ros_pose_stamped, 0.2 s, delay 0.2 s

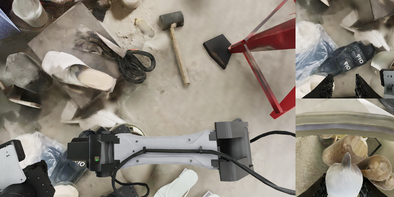R 152 61 117, -3 -12 -99, 100 2 -3, 36. L 204 252 299, 42 -5 -91, -11 -99 1, 28. Camera 147 -1 782, 15 -9 -99, -49 -87 0
right_pose: {position: {x: 0.1516, y: 0.0613, z: 0.1168}, orientation: {x: 0.698, y: 0.713, z: -0.055, w: 0.032}}
right_gripper: {position: 0.0362}
left_pose: {position: {x: 0.2036, y: 0.2516, z: 0.2993}, orientation: {x: 0.975, y: -0.051, z: 0.217, w: 0.014}}
left_gripper: {position: 0.0277}

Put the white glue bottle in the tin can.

right_pose: {position: {x: 0.1541, y: 0.0585, z: 0.1142}, orientation: {x: 0.701, y: 0.709, z: -0.058, w: 0.045}}
right_gripper: {position: 0.0000}
left_pose: {position: {x: 0.2034, y: 0.2515, z: 0.2993}, orientation: {x: 0.975, y: -0.052, z: 0.217, w: 0.015}}
left_gripper: {position: 0.0283}
